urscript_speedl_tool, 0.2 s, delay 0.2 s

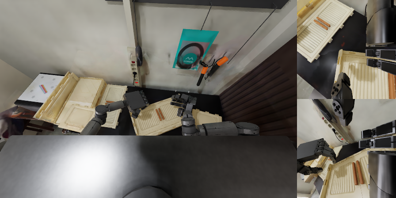R 180 650 343, -83 17 53, -10 -98 16, 50, tips -107 -43 148, -127 -97 150, -102 -113 151, -52 -80 38, -35 -101 38. L -100 741 296, -37 92 -10, 29 22 93, 76, tips -107 43 150, -140 123 147, -116 142 149, -47 84 40, -28 104 41. Base. Camera 906, 0 88 48, 100 1 0

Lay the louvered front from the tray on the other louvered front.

speedl(in_tool([0.000, 0.000, 0.000, 0.00, 0.00, 0.00]), a=5) # right
rq_move(179) # right
set_thumb([0.000, 0.000, 0.000]) # right
set_index([0.000, 0.000, 0.000]) # right
set_middle([0.000, 0.000, 0.000]) # right
set_ring([0.000, 0.000, 0.000]) # right
set_little([0.000, 0.000, 0.000]) # right
speedl(in_tool([0.000, 0.000, 0.000, 0.00, 0.00, 0.00]), a=5) # left
rq_move(143) # left
set_thumb([0.000, 0.000, 0.000]) # left
set_index([0.000, 0.000, 0.000]) # left
set_middle([0.000, 0.000, 0.000]) # left
set_ring([0.000, 0.000, 0.000]) # left
set_little([0.000, 0.000, 0.000]) # left
set_base([-0.001, -0.005, -0.10])
